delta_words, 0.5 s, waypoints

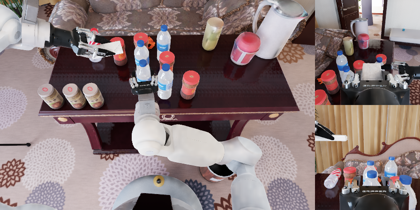R -56 564 476, -13 17 98, 99 0 13, 55. L -154 462 480, 83 51 25, 29 1 -96, 50. Camera 764, 0 87 50, 100 0 0

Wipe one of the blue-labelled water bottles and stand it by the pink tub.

R down 4 away 35 cw 1 L right 0 tipaway 0 close 43
